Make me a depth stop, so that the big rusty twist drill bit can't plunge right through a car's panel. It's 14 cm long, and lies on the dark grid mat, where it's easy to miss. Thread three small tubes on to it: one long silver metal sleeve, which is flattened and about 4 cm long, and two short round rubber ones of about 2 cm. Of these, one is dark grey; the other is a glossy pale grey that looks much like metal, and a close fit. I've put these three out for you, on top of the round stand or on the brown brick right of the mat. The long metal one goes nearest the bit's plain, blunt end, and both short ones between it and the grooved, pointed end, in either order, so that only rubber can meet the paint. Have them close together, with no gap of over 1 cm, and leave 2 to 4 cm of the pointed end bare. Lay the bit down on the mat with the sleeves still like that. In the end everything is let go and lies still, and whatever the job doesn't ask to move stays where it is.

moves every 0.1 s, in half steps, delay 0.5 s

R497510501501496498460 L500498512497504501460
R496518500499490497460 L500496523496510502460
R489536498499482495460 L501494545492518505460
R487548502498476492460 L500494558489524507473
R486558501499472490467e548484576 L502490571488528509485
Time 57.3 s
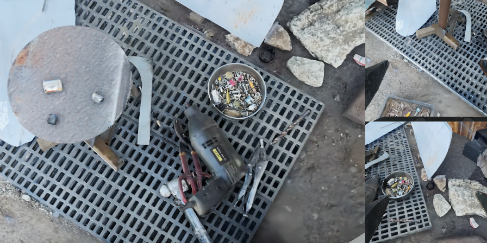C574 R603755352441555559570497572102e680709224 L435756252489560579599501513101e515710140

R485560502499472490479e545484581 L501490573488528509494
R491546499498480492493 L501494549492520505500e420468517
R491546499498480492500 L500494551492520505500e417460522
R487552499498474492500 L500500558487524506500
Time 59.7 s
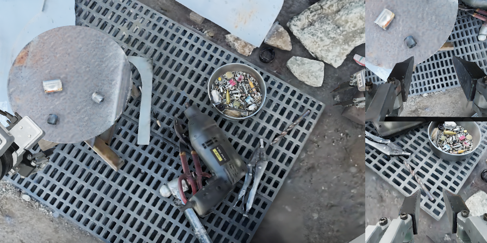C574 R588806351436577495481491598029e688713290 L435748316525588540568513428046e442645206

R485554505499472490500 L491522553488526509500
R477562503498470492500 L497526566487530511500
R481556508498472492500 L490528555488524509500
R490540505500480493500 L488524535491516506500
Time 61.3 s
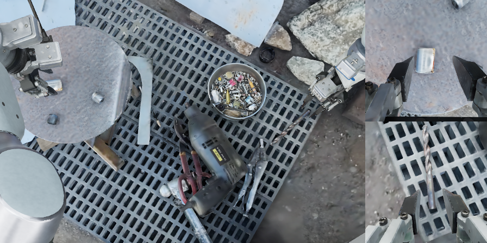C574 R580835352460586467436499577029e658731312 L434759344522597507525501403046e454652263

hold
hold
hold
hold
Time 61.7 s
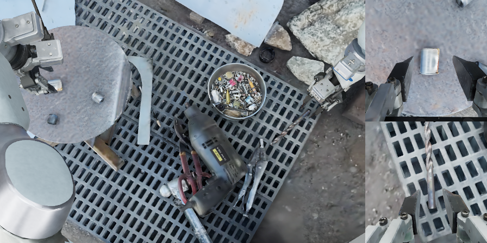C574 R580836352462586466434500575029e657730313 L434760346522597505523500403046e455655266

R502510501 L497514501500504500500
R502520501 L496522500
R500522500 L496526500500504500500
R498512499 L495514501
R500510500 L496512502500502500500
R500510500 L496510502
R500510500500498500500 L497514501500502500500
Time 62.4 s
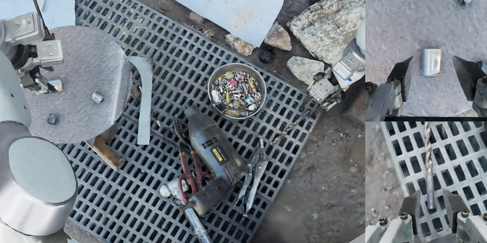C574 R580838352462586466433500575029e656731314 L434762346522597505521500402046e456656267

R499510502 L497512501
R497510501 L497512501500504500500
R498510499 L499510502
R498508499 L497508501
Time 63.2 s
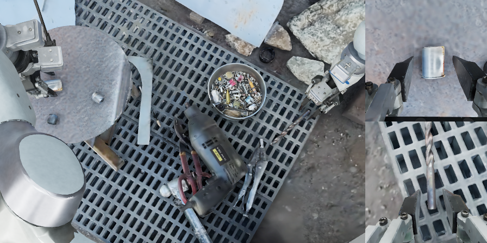C574 R580842352463586466433500574029e653732314 L433768346522597504517500401046e457661270

hold
hold
R502500501500500500471 L499498502500500500460
R500500500500500500471 L499498502500500500460
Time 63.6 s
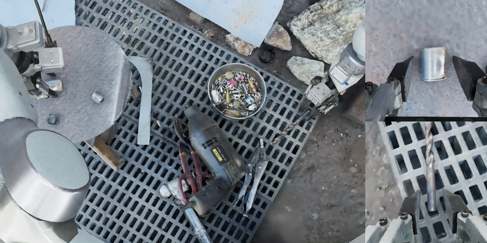C574 R580843352463586466432500574029e653732315 L432768346522597504517500401046e458661271

R500500500500500500482 L500500500500500500464
R500500500500500500491 L499502497500500500473
R500500500500500500491 L501502498500500500473
R500500500500500500491 L501500498500500500473
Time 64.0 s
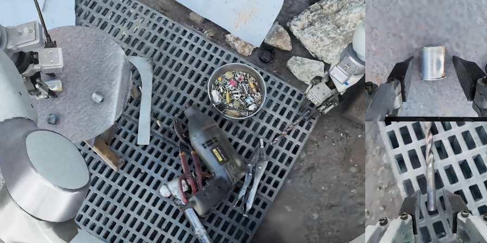C574 R580843352463586466433500574019e653732315 L432768346522597504517500401036e458661271

R500484500 L501484498
R500468500 L503468499
R497440498 L509436501
R492420493 L519416500
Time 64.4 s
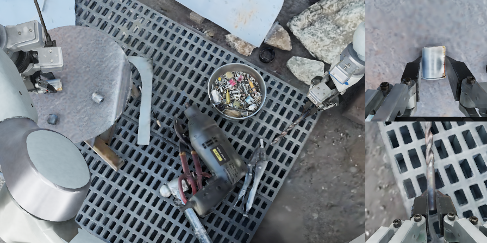C574 R580843352463586466433500574010e653732315 L432768346522597504517500401027e458661270

R484418488493504503491 L529430501497492493490
R477426479485510505491 L539458500493482484490
R478444478478516505491 L544484501492476479490
R482454480474520505491e508486510 L540494503493474477490
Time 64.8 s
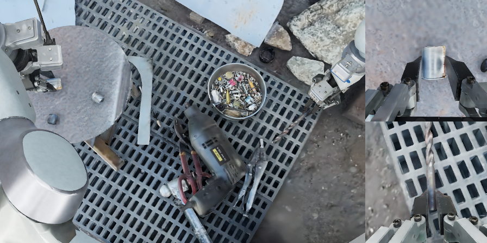C574 R581837352463586466433501574010e656730315 L433762346522597504517500402027e457657269

R481462477472522504491e507484511 L541504501491472476490
R484466476473520502491 L544508501490472478490
R479466473472520504491 L547508500490472478490e497512498
R476464474471522506491 L549508499491472476490
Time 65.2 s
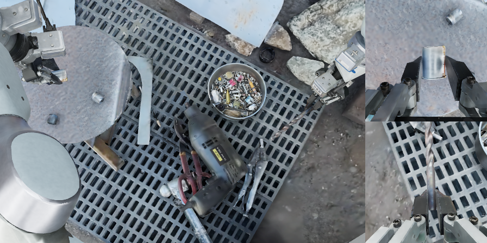C574 R577822349458582460438507578010e662726315 L441752346531595503528494404027e456652267

R475464471471522506491e512490500 L546512493490472478490
R475466471472522504491e515486502 L548514494491472476490
R483468471473520502491 L552510499491474476490
R476466469472520504491 L555510498489474475490
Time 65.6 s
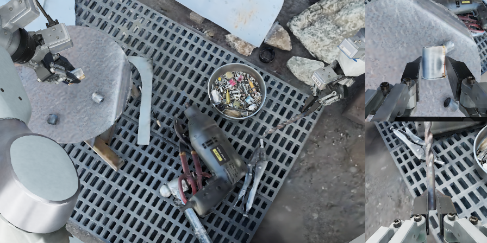C574 R573814344449571452451522584010e663724316 L450752347546589505544482412027e455656267

R476466469470522503491 L555508498489474475490
R475464471471522506491e516494489 L553510497491474476490
R475464468471520506491e519492488 L553510497491472476490
R480468467472520504491 L554508495489472475490
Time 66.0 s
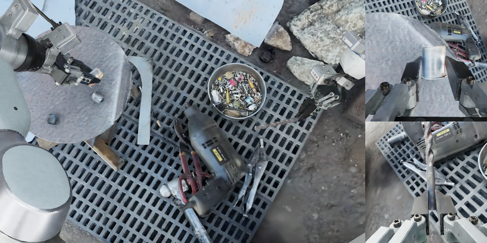C574 R567807339438559448464538585010e665724315 L459754346558581510557468425027e453658264

R476466467472520504491 L556508496489474475490
R477464468472520504491 L556508496489474475490
R476462469471522506491 L556508496489474475490
R477462468471522506491 L557508495491474476490
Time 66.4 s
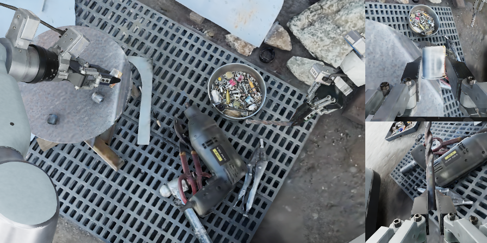C574 R562799334428545447476555580010e668724311 L469755346568571518565453440027e450661259

R477464468471520506491e524494472 L557508495492474474490
R475462468471520506491e523492474 L558506493490474473490
R478466466472520504491 L557508495489474475490e489508475
R478464463471520506491 L559506496489476475490e492504479
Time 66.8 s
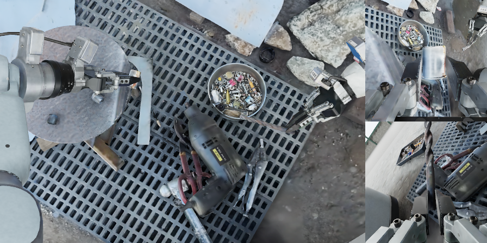C574 R557792328418532452486570570010e671724306 L478757346575560528566438457027e446664252

R476462467471520506491 L556510492490476478490
R473460467471522506491 L552510492491474476490
R476460467471522506491e523486470 L557508490489474475490
R477460465471520506491e524482475 L560508494489474475490e496510484
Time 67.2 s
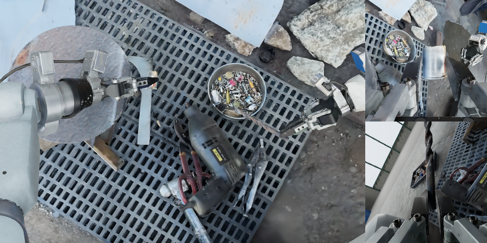C574 R552785323411520460493583556010e676724300 L488757347577548541561425475027e443667244

R478464463472518504491 L560504494492476474490e498508492
R475460464471520506491 L557512490489476475490
R474458466471522506491 L556512489488474477490
R475458468471522506491e514492464 L559510487488476477490
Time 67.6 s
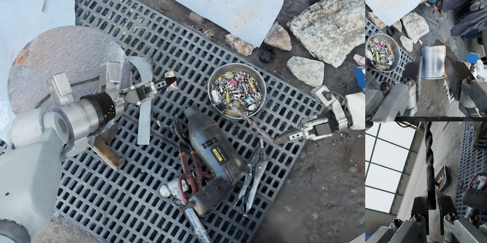C574 R547778318404509473498592538010e679723291 L497760347575539553551414491027e441669239

R486472477482512506491e510490487 L543502491495486485490
R489480479488506504491 L534504486497492489490e502500508
R489484487489510503491 L528504489498492492490e503496511
R488480486489510503491 L534510483497496493490
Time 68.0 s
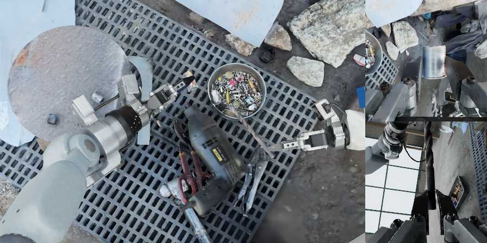C574 R543771312401502486500598518010e683722285 L507761347569531566536407506027e440672237

R491482488489508503491 L526506488497496493490
R494486494493506503491 L520506486
R496490495496504502491 L516504489
R497492498e502498504 L511504490
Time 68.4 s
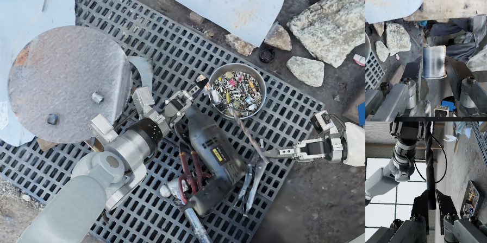C574 R540767309400499495498600507010e685721281 L514762345565527571527404512027e440674236

R497492498497502501491e502496504 L512506488e501494510
R498494496497502501491 L512506488e503492511
R497492498496502502491 L512504491
R497494498 L509500494
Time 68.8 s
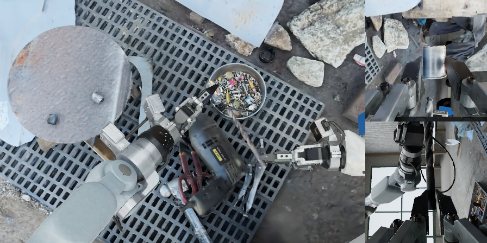C574 R539765307400498499498600502010e685721278 L517763343565526572524404513027e441675236

R497496498 L507500497
R499496497 L504500498
hold
hold
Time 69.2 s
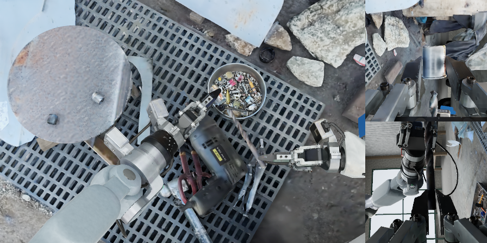C574 R538764307400497500497600500010e686720278 L519764341565526572524404513027e441674237

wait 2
L507500492502504504490
L511500486506508506490
L506498490504506505490
L501498494
L504498493
L503500490e501490505
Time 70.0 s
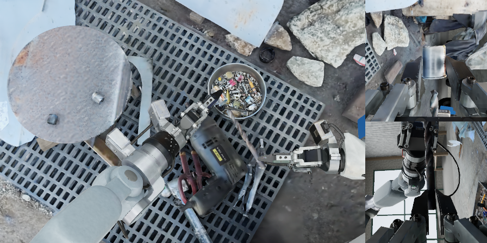C574 R538764306400497500497600499010e686720277 L520764340565526571525404513027e441674237

L503500490e500490507
L503498495
L505496496
L504496493
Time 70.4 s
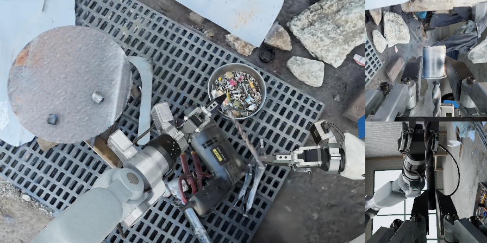C574 R538764306400497500497600499010e686720277 L522764338567526570527404510027e441674237

L502498492
L500500496
hold
hold
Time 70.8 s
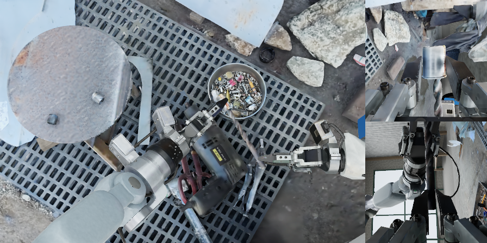C574 R538764306400497501497600499010e686720277 L523764336567526570527404510027e441673238

hold
L502498492497498498490
L507496485496498495490
L518496471
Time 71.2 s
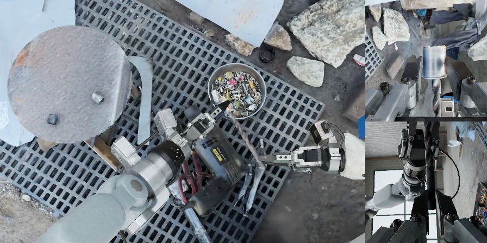C574 R538764306400497501497600499010e686720277 L523764335567526570527404510027e440673237

L523498462
L529500452
L528500454
L524502461
L519502469e499494502
L515502474e500492507
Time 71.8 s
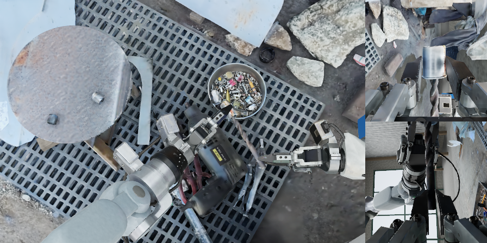C574 R538764306400497501497600499010e686720277 L525763331566526570525404511027e440673234

L513498478
L510498483
L507498488
L506500490
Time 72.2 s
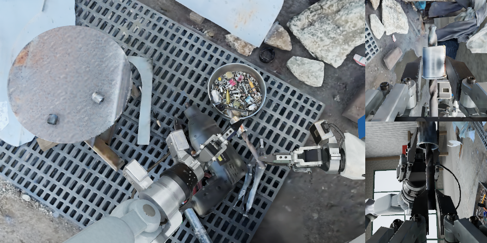C574 R538764306400497501497600499010e686720277 L530764323566526570525404512027e439672232

L506500490
L507502488e503492511
L507502488e502492513
L506500490
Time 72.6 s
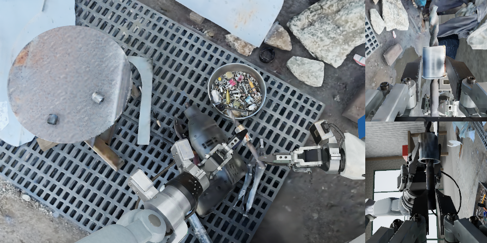C574 R538764306400497501497600499010e686720277 L532764319567526570525404512027e439672232

L502498497
hold
hold
hold
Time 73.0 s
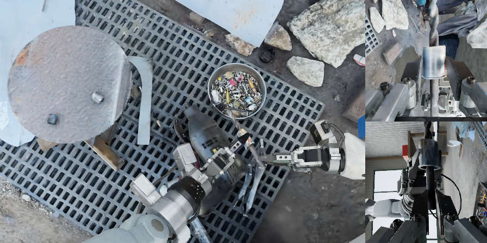C574 R538764306400497501497600499010e686720277 L533764317567526570525404512027e439671232

L499498502500500500518
L499498502500500500518
L500500500500500500517
L500500500500500500506
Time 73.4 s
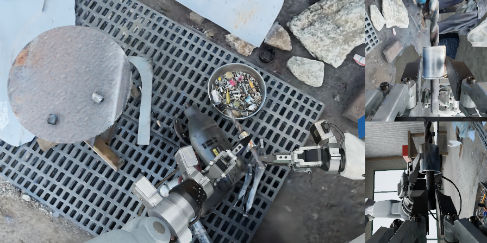C574 R538764306400497501497600499010e686720277 L533764317567526570525404512027e440671233

hold
hold
hold
hold
L491494488
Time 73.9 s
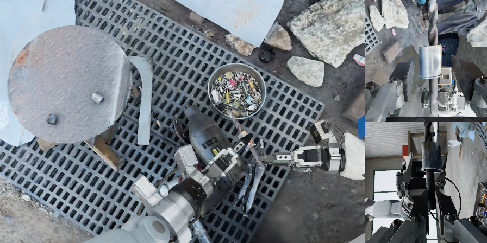C574 R538764306400497501497600499010e686720277 L533764317567526570525404512045e439671233

L481488477
L459480471498498503500
L445472471497498505500
L458478484
L456482504492492514500
L445482514483488525500
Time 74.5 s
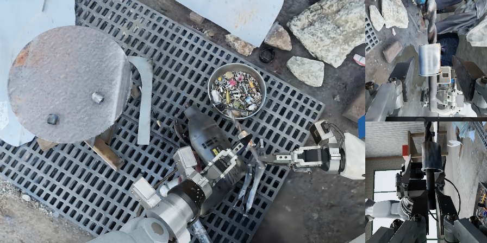C574 R538764306400497501497600499010e686720277 L532763315567526570525404512045e439669229

L438468526483486527500
L438466530486488527500
L463476519492494516500
L462478521491494518500e507480469
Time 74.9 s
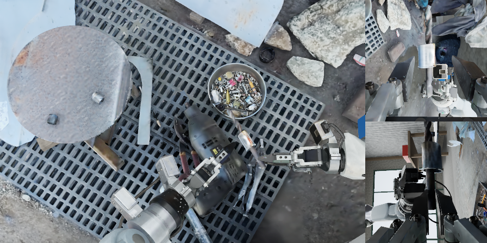C574 R538764306400497501497600499010e686720277 L522760311563533570530406517045e438661218

L446484524485490526500e507478469
L460472527494492517500
L463472527492492516500
L446482524484488523500
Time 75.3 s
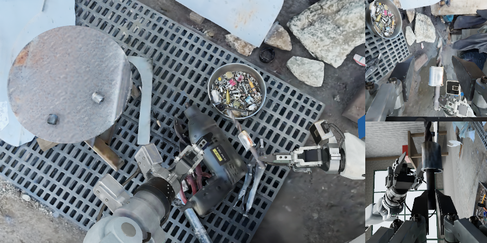C574 R538764306400497501497600499010e686720277 L510755316550550571543415529045e439651209

L461474526493494519500e504486498
L458476526493494519500e501494498
L445486525487490522500
L457482528491494518500
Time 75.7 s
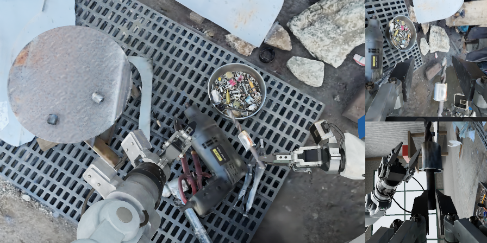C574 R538764306400497501497600499010e686720277 L501754318537564568552425542045e441648206

L452484529490492520500
L436492529485488526500e501492538
L430490539486488531500e501498549
L435500538485486528500
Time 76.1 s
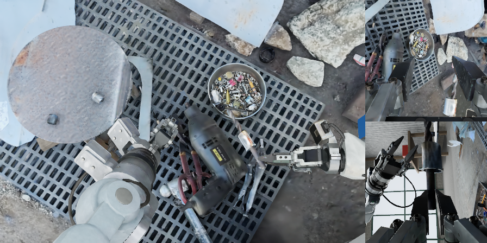C574 R538764306400497501497600499010e686720277 L491751323523575563559438552045e441644208

L440510534482486529500
L436514532481488531500e508504580
L440522529482488529500e504524575
L452526529486488524500
